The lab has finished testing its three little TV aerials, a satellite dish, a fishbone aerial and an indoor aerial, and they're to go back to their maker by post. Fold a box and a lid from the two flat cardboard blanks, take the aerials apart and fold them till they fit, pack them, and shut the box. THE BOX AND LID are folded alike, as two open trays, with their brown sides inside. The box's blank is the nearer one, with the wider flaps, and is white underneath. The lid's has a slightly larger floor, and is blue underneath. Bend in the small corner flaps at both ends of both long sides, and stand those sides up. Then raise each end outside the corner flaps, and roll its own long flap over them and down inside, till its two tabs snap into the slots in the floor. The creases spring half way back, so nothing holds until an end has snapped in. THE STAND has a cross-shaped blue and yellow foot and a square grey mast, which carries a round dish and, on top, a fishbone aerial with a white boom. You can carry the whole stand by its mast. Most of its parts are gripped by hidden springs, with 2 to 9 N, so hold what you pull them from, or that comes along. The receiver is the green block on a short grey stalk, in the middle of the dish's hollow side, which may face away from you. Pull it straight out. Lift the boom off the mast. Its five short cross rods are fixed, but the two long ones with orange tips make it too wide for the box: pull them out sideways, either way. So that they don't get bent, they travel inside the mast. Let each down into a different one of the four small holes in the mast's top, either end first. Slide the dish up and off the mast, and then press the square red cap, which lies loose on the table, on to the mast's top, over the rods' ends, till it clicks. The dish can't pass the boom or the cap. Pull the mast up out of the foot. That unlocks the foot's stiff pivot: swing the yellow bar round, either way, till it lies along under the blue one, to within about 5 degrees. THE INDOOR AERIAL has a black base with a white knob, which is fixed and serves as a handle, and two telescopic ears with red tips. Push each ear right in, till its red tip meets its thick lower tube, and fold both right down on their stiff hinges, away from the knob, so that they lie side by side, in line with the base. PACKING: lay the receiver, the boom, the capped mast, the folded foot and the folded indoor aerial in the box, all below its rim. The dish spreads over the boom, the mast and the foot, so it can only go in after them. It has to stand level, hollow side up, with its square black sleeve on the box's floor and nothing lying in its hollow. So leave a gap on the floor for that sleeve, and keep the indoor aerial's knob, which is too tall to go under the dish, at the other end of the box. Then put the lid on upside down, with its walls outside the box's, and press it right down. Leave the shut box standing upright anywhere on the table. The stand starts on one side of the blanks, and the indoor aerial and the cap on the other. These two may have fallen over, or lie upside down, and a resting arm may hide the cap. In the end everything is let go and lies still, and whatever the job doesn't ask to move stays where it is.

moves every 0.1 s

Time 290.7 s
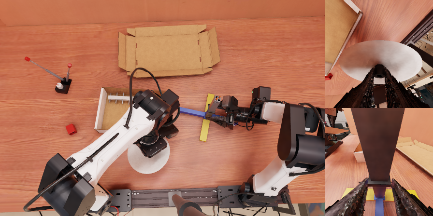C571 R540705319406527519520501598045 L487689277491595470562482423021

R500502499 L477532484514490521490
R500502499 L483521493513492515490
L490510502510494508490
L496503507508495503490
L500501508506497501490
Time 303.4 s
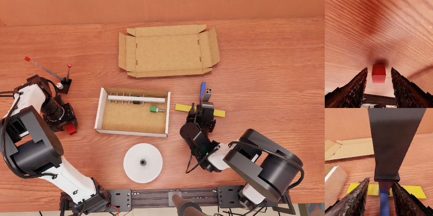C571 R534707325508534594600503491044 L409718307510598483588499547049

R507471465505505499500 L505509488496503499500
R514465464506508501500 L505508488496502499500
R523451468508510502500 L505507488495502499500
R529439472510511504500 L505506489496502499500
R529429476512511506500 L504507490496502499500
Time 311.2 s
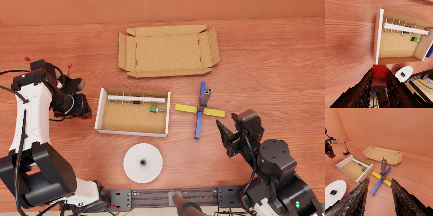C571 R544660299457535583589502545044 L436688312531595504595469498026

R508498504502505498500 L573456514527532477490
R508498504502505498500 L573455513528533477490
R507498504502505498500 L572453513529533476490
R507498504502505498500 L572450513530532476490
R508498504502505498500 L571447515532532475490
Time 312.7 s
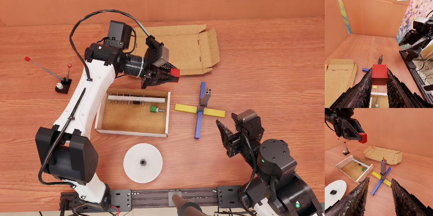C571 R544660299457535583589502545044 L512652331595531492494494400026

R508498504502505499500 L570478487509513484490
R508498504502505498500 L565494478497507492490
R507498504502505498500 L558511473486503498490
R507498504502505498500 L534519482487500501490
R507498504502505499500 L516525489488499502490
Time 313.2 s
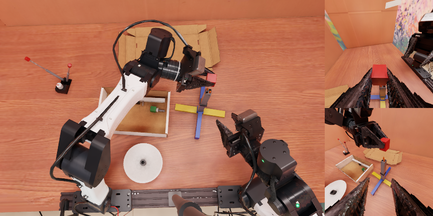C571 R544660299457535583589502545044 L536654326597521485484504401026

R508498504502505499500 L504519495491499502490
R508498504502505498500 L502509497494500501490
R507498504502505498500 L502500497497500500490
R507498504502505498500 L502497497
R507498504502505499500 L501497497
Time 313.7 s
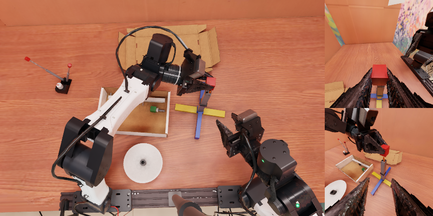C571 R544660299457535583589502545044 L537659326596522486486499401026

R508498504502505499500 L501496497
R508498504502505498500 L501496496
R507498504502505498500 L501496496
R507498504502505498500 L501496496
R507498504502505499500 L501496496
R508498504502505499500 L501496496
R508498504502505499500 L501495497
R507498504502505498500 L501495497
R507498504502505498500 L501495497
R508498504502505498500 L501495497
R508498504502506499500 L501495497
R507498504502505499500 L501496497
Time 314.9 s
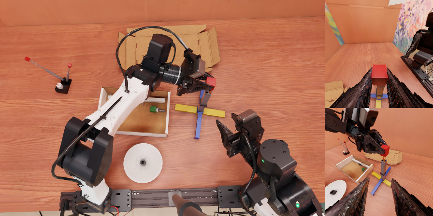C571 R544660299457535583589502545044 L537659326596522486486497401026

R508498504502505498500 L500496497
R508498504502505498500 L500496497
R507498504502505498500 L500496497
R507498504502505499500 L500496497
R508498504502505499500 L500496497
R508498504502505498500 L500496497
R507498503502505498500 L500496497
R507498504502505499500 L500497497
R508498504502505499500 L501499496
R508498504502505498500 L502502495
R507498504502505498500 L502504495
R507498504502505499500 L502505494
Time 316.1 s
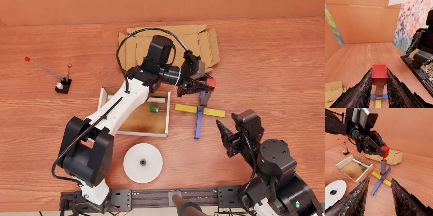C571 R544660299457535583589502545044 L537660326596522485486498401026

R507498504502505499500 L502505494
R507498504502505499500 L502505494
R507498504502505498500 L502502495
R508498504502505498500 L502499497
R508498504502505498500 L502497498
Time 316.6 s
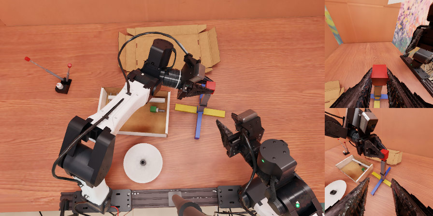C571 R544660299457535583589502545044 L537662324596522485485497401026

R508498504502505499500 L501497498
R507498504502505499500 L501497498
R507498504502505499500 L501497498
R507498504502505498500 L501497498
R507498503502505498500 L501497498
R507498504502505498500 L501497498
R508498504502505499500 L501497499
R508498504502505499500 L500497499
R507498504502505499500 L500497500
R507498504502505498500 L500498500
R507498504502505498500 L500498500
R507498504502505499500
R508498504502505499500
R508498504502505499500
R507498504502505498500
R507498504502505498500
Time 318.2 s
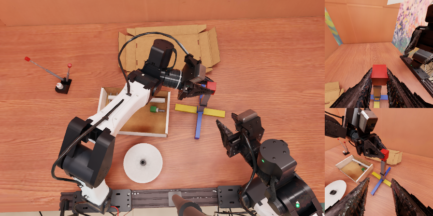C571 R544660299457535583589502545044 L537662324596521485485498401026

R507498504502505499500
R508498504502505499500
R508498504502505499500
R507498503502505498500
R507498504502505498500
R508498504502505499500
R508498504502505499500 L500502502
R507498503502505499500 L500504503
R507498504502505498500 L500506504
R507498504502505498500 L500507505
R508498504502505498500 L500508504
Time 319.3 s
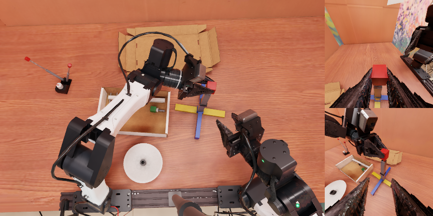C571 R544660299457535583589502545044 L537661324597521485485499401027

R508498504502505499500 L500508504
R508498504502505499500 L500508504
R507498503502505499500 L500508504
R507498504502505498500 L500508504
R507498504502505498500 L500508504
R508498504502505498500 L500508504
R508498504502505499500 L500508504
R507498504502505499500 L500508504
R507498503502505499500 L500506503
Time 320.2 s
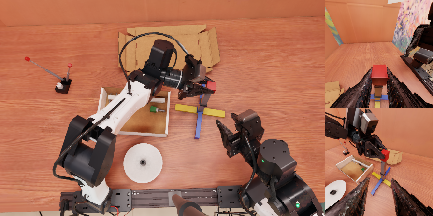C571 R544660299457535583589502545044 L538663324596522485485497401027

R507498504502505498500 L500502502
R508498504502505498500
R508498504502505498500
R507498504502505499500
R507498504502505499500
R507498504502505499500
R507498504502505498500
R507498504502505498500
R508498504502505498500
R508498504502505499500
R508498504502505499500 L500498500
R507498503502505499500 L500498500
R507498504502505498500 L500498500
R507498504502505498500 L500498500
R508498504502505498500
R508498504502505499500 L500504500
R508498504502505499500 L500510500
R507498503502505499500 L500515500
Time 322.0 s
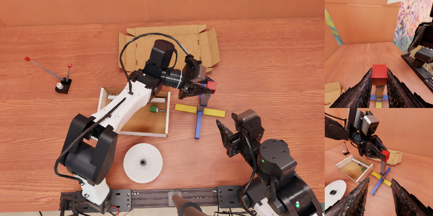C571 R544660299457535583589502545044 L538664325597521485485500401027

R507498504502505498500 L499519498
R507498504502505498500 L498521496497500502490
R508498504502505498500 L497518496497500502490
R508498504502505499500 L497519496497500502490
R508498504502505499500 L497522496496500502490
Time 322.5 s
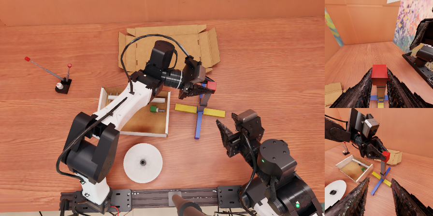C571 R544660299457535583589502545044 L538665326597521485484502401027

R507498503502505499500 L497525496496500502490
R507498504502505498500 L496528496495500503490
R507498504502505498500 L496528496494499504490
R508498504502505498500 L496528497494499504490
R508498504502505499500 L496528497493498504490
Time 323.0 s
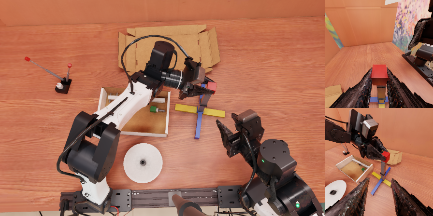C571 R544660299457535583589502545044 L539665325597518484482505402027

R507498504502505499500 L496528498493498505490
R507498503502505499500 L496528498492498505490
R507498504502505499500 L496527498493497505490
R508498504502505498500 L496528498493497505490
R508498504502505498500 L496528498492497506490
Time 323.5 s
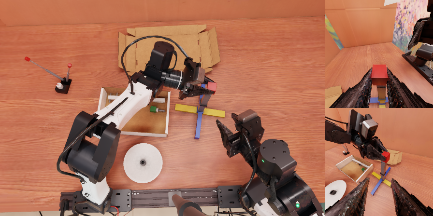C571 R544660299457535583589502545044 L539665325597518483482506402027

R507498504502505498500 L496528498492497506490
R507498503502505499500 L496528499492497506490
R507498504502505499500 L496527499492497506490
R508498504502505499500 L496527499493497505490
R508498504502505498500 L497527499493497505490
R507498503502505498500 L496528498492497506490
R507498504502505499500 L496528498492497506490
R508498504502505499500 L496528499492497506490
R508498504502505498500 L496528499492497506490
R507498503502505498500 L496527499493497506490
R507498504502505499500 L497527499493497505490
R508498504502505499500 L497527499493497505490
R508498504502505499500 L496528499492497506490
R507498503502505498500 L496528499492497506490
R507498504502505498500 L496528499492497506490
R507498504502505499500 L496527499493497506490
R508498504502505499500 L496527499493497505490
R508498504502505499500 L496521499493497505490
R507498503502505498500 L496516499492497506490
R507498504502505498500 L496510500493497506490
R507498504502505499500 L496503501494497505490
R508498504502505499500 L496497502497496504490
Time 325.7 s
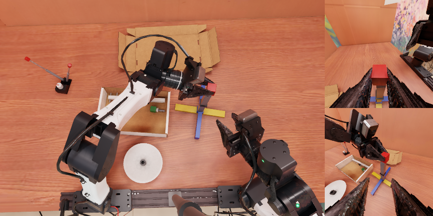C571 R544660299457535583589502545044 L538665324596519481481500402027

R508498504502505499500 L496492503498496503490
R507498503502505499500 L496493503499496502490
R507498504502505498500 L496493503500496502490
R507498504502505498500 L496493503501497501490
R508498504502505498500 L496493503501497501490
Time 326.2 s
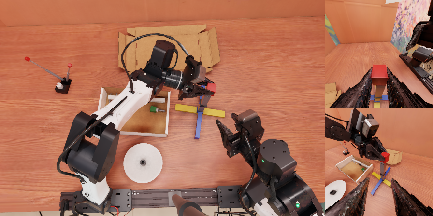C571 R544660299457535583589502545044 L538665324596521481482497402027

R508498504502505499500 L497493503501497501490
R507498504502505499500 L497493502501497501490
R507498503502505499500 L497493502501497501490
R507498504502505499500 L497493502501497501490
R507498504502505498500 L497493502501497501490
R507498504502505498500 L497493502501497501490
R508498504502505498500 L497493502501497501490
R508498504502505499500 L497493502501497501490
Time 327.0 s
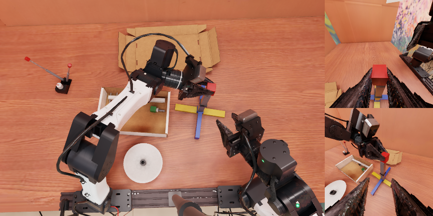C571 R544660299457535583589502545044 L538665324596522482483496402027

R508498504502505499500 L497493502
R507498503502505499500 L497493501
R507498504502505498500 L498494500
R507498504502505498500 L499495499
R508498504502505499500 L499496499
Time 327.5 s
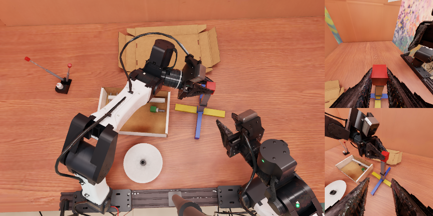C571 R544660299457535583589502545044 L538665325596523484485497401027

R508498504502505499500 L499495498
R507498504502505499500 L499495498
R507498504502505499500 L499495498
R507498504502505498500 L499495498
R507498503502505498500 L499495498
R507498504502505499500 L499496498
R508498504502505499500 L499498499
R508498504502505498500
R507498503502505498500
R507498504502505499500
R508498504502505499500 L499504499
R507498504502505499500 L499507499
R507498503502505498500 L499507499
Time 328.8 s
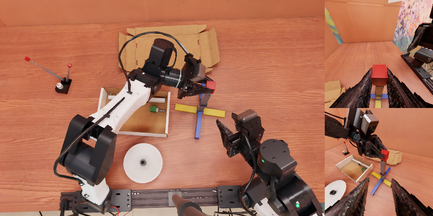C571 R544660299457535583589502545044 L537663325596522485485498401027

R507498504502505498500 L499510498
R508498504502505498500 L499514498
R508498504502505499500 L499515497
R507498504502505499500 L499515497
R507498503502505499500 L499514497
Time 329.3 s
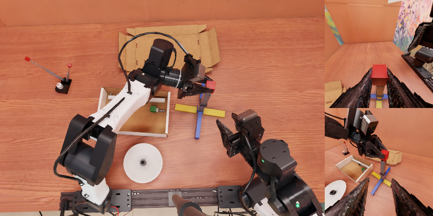C571 R544660299457535583589502545044 L537663325597522486485499401027

R507498503502505499500 L499513497
R507498504502505498500 L499513497
R508498504502505498500 L499513497
R508498504502505498500 L499513497
R507498504502505499500 L499513497
R507498503502505499500 L499511498
R507498504502505499500 L500508499
R508498504502505498500 L500506499
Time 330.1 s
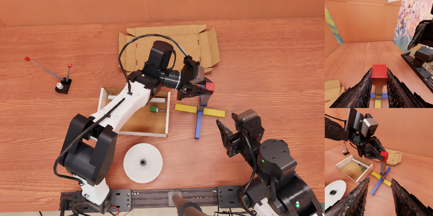C571 R544660299457535583589502545044 L537665325596522485485498401027

R508499504502505498500 L500506499
R507498504502505499500 L500506499
R507498503502505499500 L500505499
R507498503502505499500 L500505500
R507498504502505498500 L500505500
R508498504502505498500 L500505500
R508498504502505498500 L501505499
R507498504502505499500 L501505499
R507498504502505499500 L501505499
R507498504502505499500 L501505499
R507498504502505499500 L501505499
R507499504502505498500 L500505500
R507498504502505498500 L500505500
R508498504502505498500 L500504500
R508498504502505499500 L500503500
R507498504502505499500 L500503500
R506498503502505499500 L500507500
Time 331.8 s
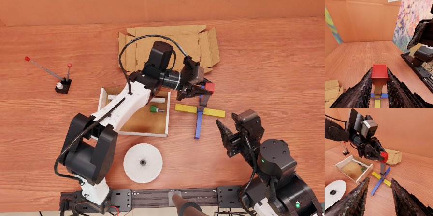C571 R544660299457535583589502545044 L537666325596522485485497401027

R507498504502505499500 L500511500
R508498504502505498500 L500514500
R507498504502505498500 L500515500
R507498503502505499500 L500514500
R508498504502505499500 L500517501
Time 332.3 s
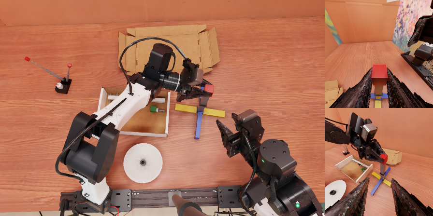C571 R544660299457535583589502545044 L537668324597521484484499401027

R508498504502505499500 L500518501
R507498504502505498500 L500517501
R507498503502505498500 L500517501
R507498504502505499500 L500517501497499503490
R508498504502505499500 L500517501497499503490
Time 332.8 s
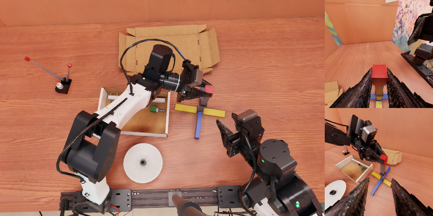C571 R544660299457535583589502545044 L537669324597520483483501401027

R507498504502505499500 L500517502497498503490
R506498503502504498500 L500517502497498503490
R507498503502505498500 L499517502496498504490
R507498504502505499500 L499517502496498504490
R508498504502505499500 L500517503496498504490
R508498504502505499500 L500516503496498504490
R507498503502505498500 L500516503496497504490
R507498503502505498500 L500516503497497504490
R507498504502505499500 L499517503496497504490
R507498504502505499500 L499517503496497504490
R507498504502505499500 L500517503496497504490
R507498504502505498500 L500517503496497504490
R507498504502505498500 L499517503496497504490
R508498504502505498500 L500517503496497504490
R508498504502505499500 L500517503496497504490
R507498504502505499500 L499517503496497504490
R506498503502504499500 L499517503496497504490
R507499503502505499500 L500517503496497504490
R507499503502505499500 L500517503496497504490
R507498504502505499500 L499517503496497504490
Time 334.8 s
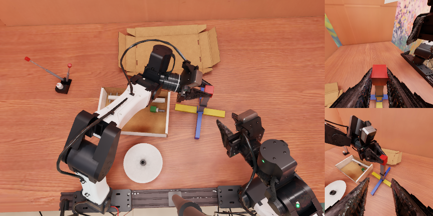C571 R544660299457535583589502545044 L537669324597519483482502402027

R507499504502505498500 L500517503496497504490
R507499504502505498500 L500517503496497504490
R507499504502505498500 L499521504495497505490
R507499504501505498500 L499524504494497506490
R507499504501505499500 L500527504494496506490
R506499503501504499500 L500529505495496506490
R506499503501504499500 L500533505493495508490
R506499503501504499500 L500535505493495508490
R506499503501504499500 L500536506493495508490
R506499503501504499500 L500535505493495508490
R506499503501504499500 L499535505493495508490
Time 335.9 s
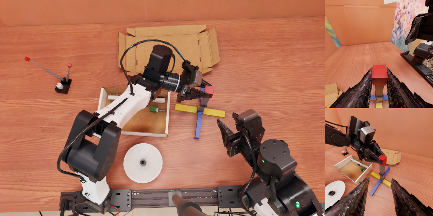C571 R545660299459535584590501544044 L537669324597518482481503402027

R505499503501504499500 L499535506493495508490
R504499502501503499500 L500535506493495508490
R502499502 L500535506493495508490
L500535506493494508490
L500535506493494508490
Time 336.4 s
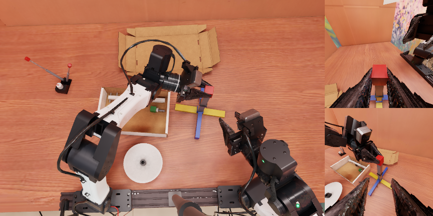C571 R546660300462535586591500541044 L537669324597518481481503402027

L500536506493494509490
L499536505492494509490
L499540506492494509490
L500544507492494510490
L500547507491493511490
